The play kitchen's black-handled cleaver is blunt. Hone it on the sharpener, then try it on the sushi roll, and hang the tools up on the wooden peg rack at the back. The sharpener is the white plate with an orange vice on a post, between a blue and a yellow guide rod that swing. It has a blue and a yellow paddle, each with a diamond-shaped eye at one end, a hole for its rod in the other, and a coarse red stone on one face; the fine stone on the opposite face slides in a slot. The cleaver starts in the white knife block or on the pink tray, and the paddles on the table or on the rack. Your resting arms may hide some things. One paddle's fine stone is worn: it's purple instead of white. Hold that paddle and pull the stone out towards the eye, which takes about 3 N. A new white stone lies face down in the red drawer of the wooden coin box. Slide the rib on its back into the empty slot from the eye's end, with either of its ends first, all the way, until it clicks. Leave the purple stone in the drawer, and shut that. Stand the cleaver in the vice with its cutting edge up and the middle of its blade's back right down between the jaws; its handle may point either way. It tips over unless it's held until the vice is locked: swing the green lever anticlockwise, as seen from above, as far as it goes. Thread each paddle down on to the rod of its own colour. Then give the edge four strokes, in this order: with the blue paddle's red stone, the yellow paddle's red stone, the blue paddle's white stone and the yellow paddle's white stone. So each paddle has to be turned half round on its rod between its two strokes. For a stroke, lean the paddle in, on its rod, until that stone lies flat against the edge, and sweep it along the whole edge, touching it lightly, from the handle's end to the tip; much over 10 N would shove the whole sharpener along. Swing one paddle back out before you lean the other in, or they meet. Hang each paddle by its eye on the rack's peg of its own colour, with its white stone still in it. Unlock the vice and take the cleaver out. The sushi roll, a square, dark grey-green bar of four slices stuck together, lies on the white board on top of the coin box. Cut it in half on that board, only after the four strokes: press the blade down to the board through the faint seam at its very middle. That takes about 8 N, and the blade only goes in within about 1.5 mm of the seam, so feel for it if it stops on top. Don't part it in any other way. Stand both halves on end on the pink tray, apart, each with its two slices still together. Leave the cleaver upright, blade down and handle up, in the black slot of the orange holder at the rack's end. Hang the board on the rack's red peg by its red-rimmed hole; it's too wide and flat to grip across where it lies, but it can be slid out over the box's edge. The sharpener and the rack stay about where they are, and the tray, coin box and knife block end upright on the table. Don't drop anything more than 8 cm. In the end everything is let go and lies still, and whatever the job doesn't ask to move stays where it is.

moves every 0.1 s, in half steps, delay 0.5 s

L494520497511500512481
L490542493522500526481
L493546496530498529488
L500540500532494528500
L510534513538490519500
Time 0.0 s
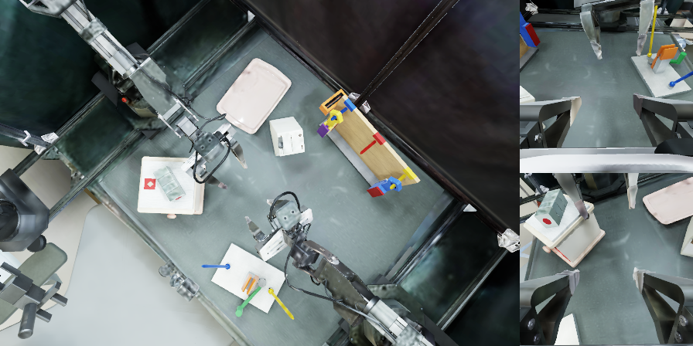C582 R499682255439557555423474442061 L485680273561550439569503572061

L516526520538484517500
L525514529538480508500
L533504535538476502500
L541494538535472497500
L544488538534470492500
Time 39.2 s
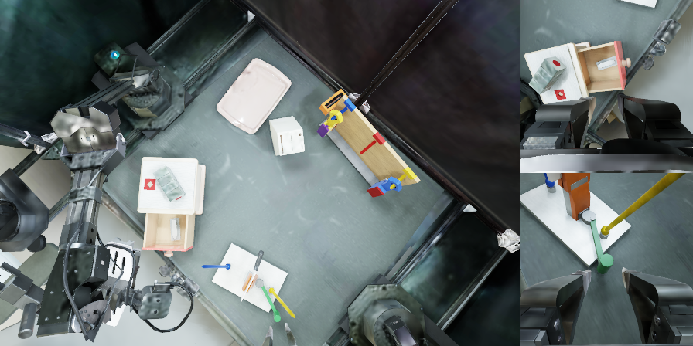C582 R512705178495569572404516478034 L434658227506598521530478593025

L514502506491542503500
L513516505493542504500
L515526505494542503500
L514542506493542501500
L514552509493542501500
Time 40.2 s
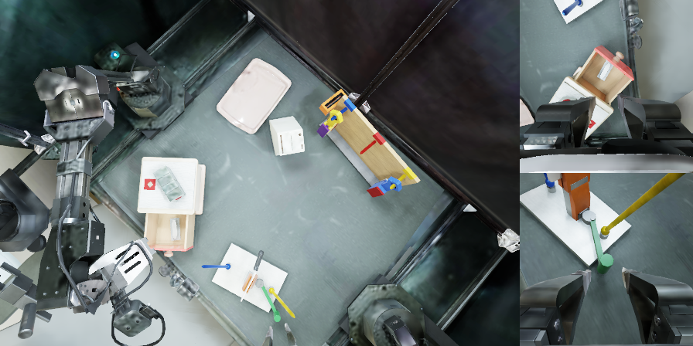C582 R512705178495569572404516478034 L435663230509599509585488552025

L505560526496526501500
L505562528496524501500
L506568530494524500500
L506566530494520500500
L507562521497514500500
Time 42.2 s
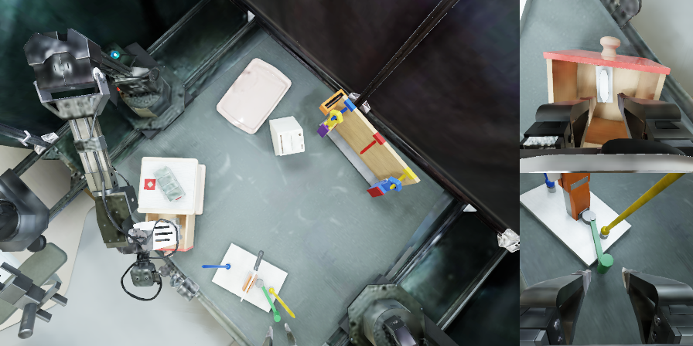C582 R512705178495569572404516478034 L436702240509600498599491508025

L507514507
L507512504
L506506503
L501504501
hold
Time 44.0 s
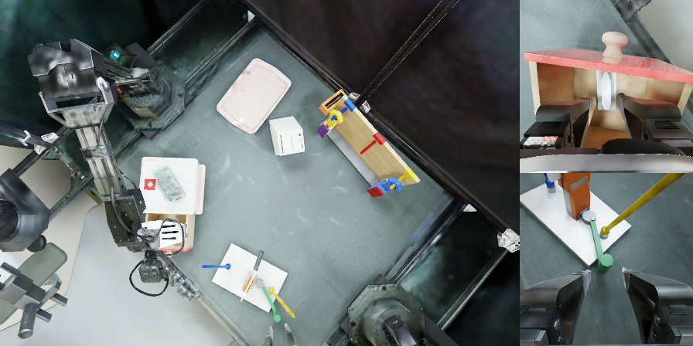C582 R512705178495569572404516478034 L437710241509600499599491508025

L503512500
L501506499
hold
hold
hold
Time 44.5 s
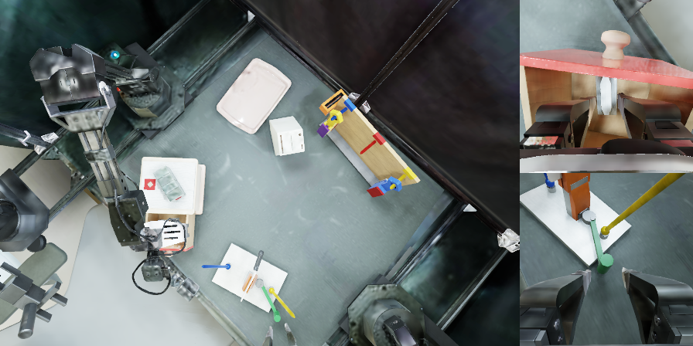C582 R512705178495569572404516478034 L437713241509600499599491508025

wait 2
L501500501500498500475
L499500501500498500475
L500500500500498500487
L500500500500500500488
L500500500500500500488
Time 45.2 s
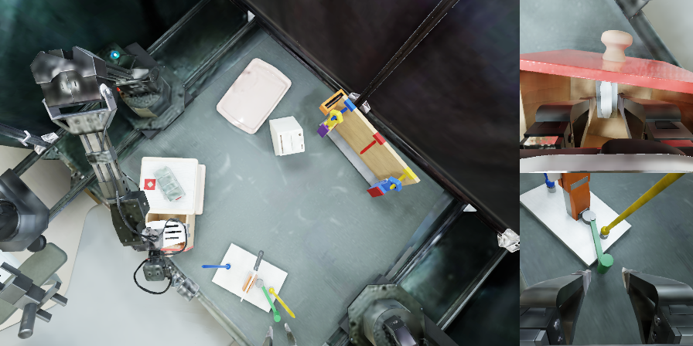C582 R512705178495569572404516478034 L438714241509600499599491508025

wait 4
R484464521507490496508 L500476497
R469426540516482491508 L499450496
R455398554520478489505 L500426494
R450390561523478489500 L502406484
R450390564523478489500 L499400484494502500490
R450390564523478492500 L499398487494502500490
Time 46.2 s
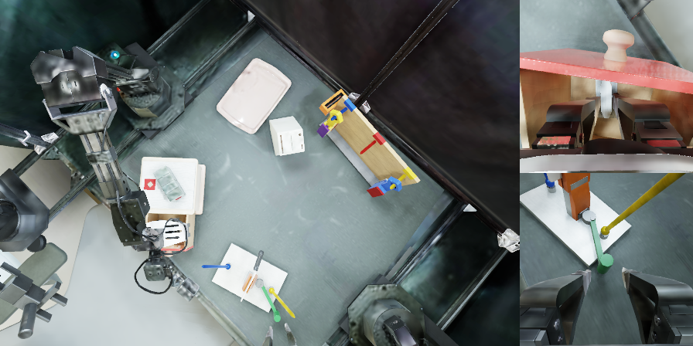C582 R512704178494568573404517476036 L438714241509600500599491509013

R449388562523478492500 L500398489494502500490
R450388561523478492500 L500396489493502498490
R455398554520480492500 L506418483487504498490
R461410548517482495500 L511436476480506497490
R463418546516484496500 L515450472475508497490
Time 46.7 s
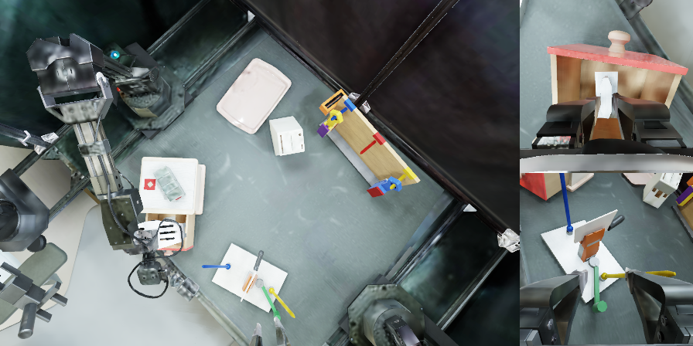C582 R503684189487558580413532462041 L438702241509600502599491510013

R464420543516484496500 L518460467470510495490
R464420543516484496500 L521474467468510495490
R464420543516484496500 L521484469469510494490
R464420543516484496500 L522486471468510492490
R464418543514484498500 L522482471468510492490
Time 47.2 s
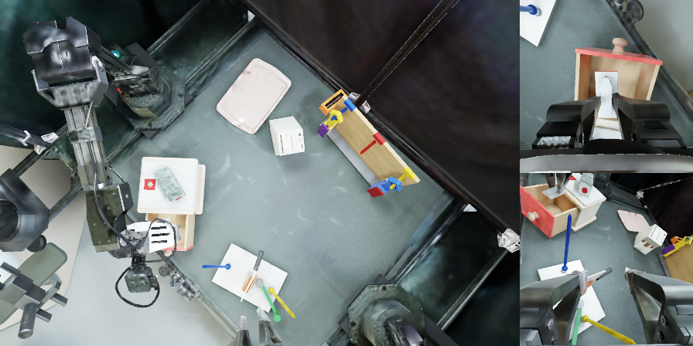C582 R493662201476546586425548454041 L439687239510599496599490509013

R465418544514484498500 L523480472466510491490
R463420546516484499500 L522476474468510489490
R463422549514484498500 L522474474466510488490
R465426547514486498500 L520474475469510488490
R468450550510490502500 L525468477465510486490
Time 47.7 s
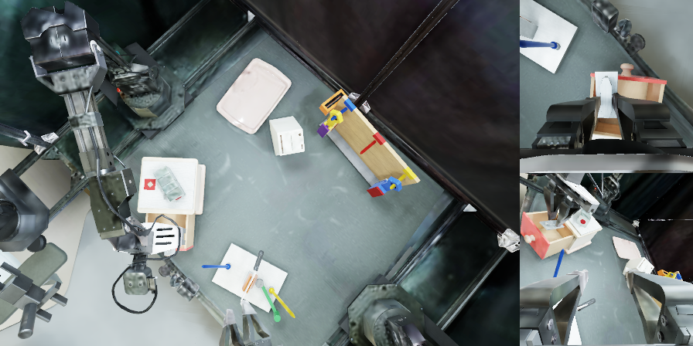C582 R487648208469539587435557451041 L443685234513596476599488505013

R470474553506496503500 L529460475459510483490
R481490541 L532452478455510479490
R487496521 L530448480455510476490
R490496507 L527444485457510475490
R490496504 L526440489457508475490
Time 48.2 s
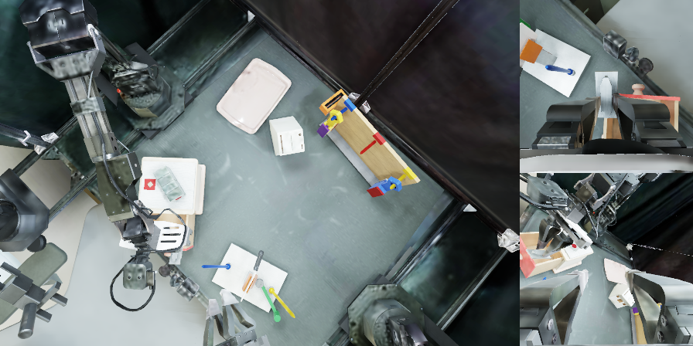C582 R480634217460532586444566450041 L448683229517587454598481502013

R491498503 L527438494458506473490
R491498503 L528436498458506473490
R493498504 L524434502460506472490
R496500501 L524432505460504472490
L524432508461502471490
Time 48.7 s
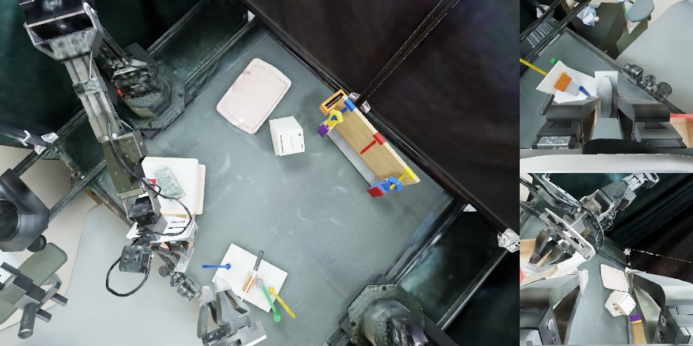C582 R478632222459530586444566450041 L454675226525567430595468503013

L524432508460498472490
L524430511460498472490
L525430512461498471490
L524430513463496469490
L521432513464496468490
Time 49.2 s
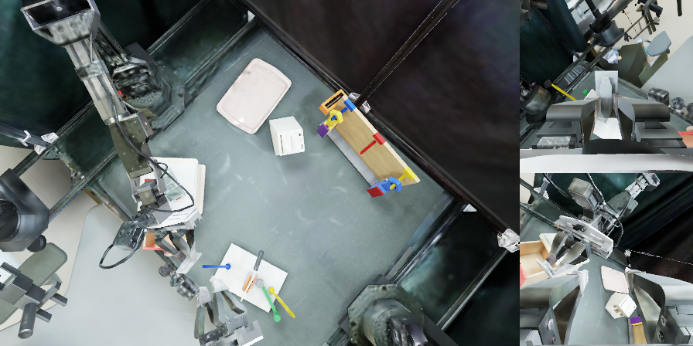C582 R477632222459530586444566450041 L460664226532538413586450510013

L514454509475498480490
L515462507479498481490
L515470505481496483490
L515472505481496483490
L511484503488496487490
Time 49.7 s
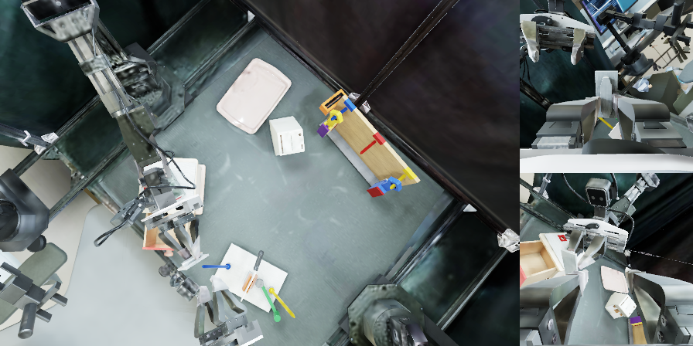C582 R477632222459530586444566450041 L466649229538501408572437529013

L511488500489498488490
L510490499490498490490
L510488499490496490490
L510486499489496488490
L509486497490498490490
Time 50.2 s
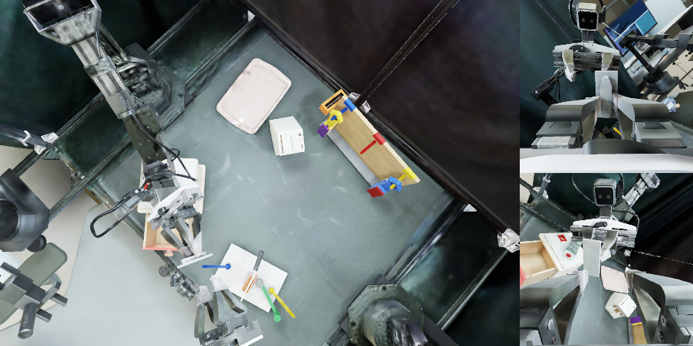C582 R477632222459530586444566450041 L468642231539484409564434539013

L511486497488498490490
L509490497493498493490
L504492496496498496490
L503492494
L503492494
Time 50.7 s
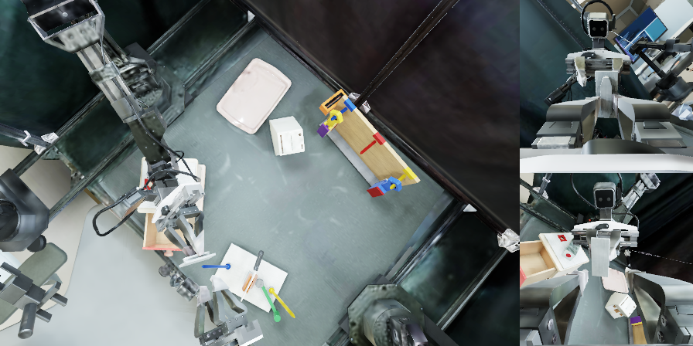C582 R477632222459530586444566450041 L470639231539474412558433545013

L503492494
L503492494
L502496496
hold
hold
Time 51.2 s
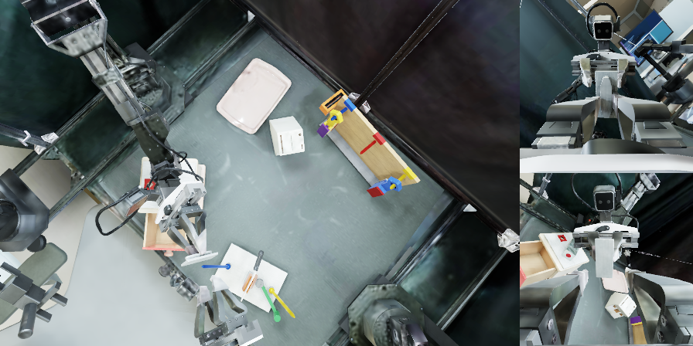C582 R477632222459530586444566450041 L471639231539470413556432548013

hold
hold
hold
hold
hold
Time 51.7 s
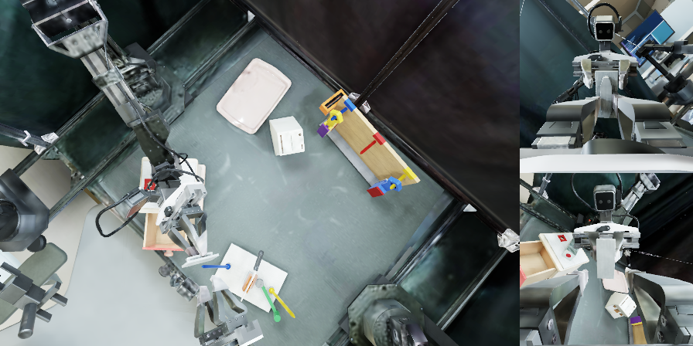C582 R477632222459530586444566450041 L472638231539469413555432549013

R491504514504504502500
R480506522510510504500
R482504522508510503500
R487502524507506502500
R488500522504504502500
R488500522504504502500
R493500515
R494502514
R494500514
R493500515
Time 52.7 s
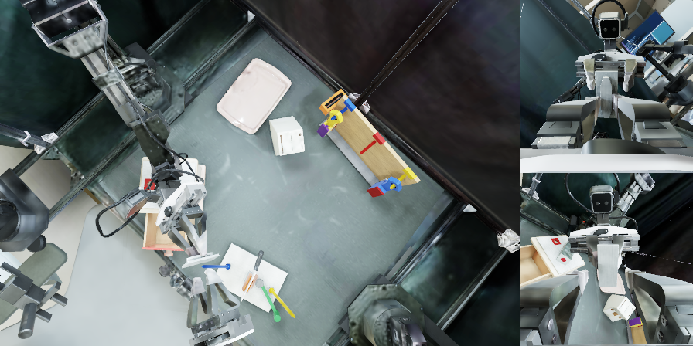C582 R473634226463525589441568456041 L472638231539469413555432549013

R494500520
R495500515
R497498508
R497496503
R499496501
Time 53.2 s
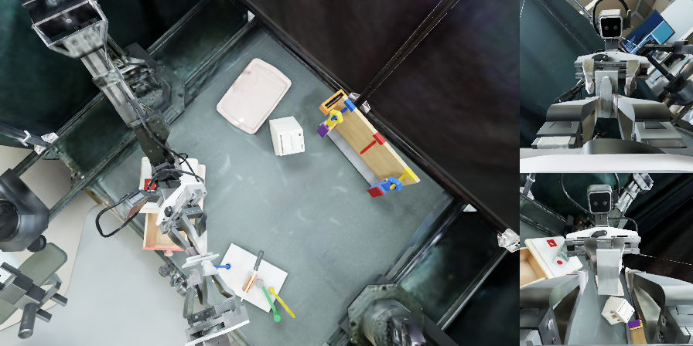C582 R472634229464524590440568458041 L472638231539469413555432549013

hold
R500496503
hold
R500498500500500500460
R501498501500500500460
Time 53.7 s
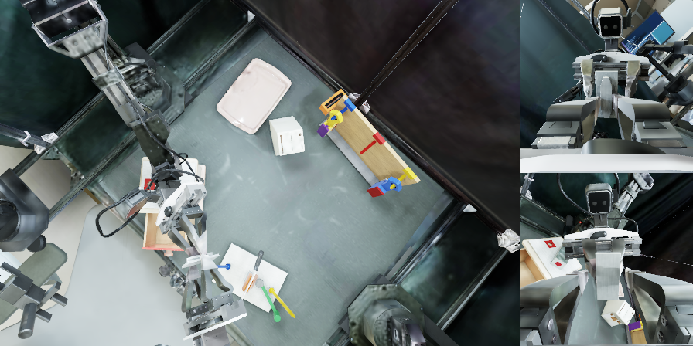C582 R471635231464524590440568458041 L472638231539469413555432549013

R501498501500500500472
R500500500500500500474
R500500500500500500474
R500500500500500500474
hold
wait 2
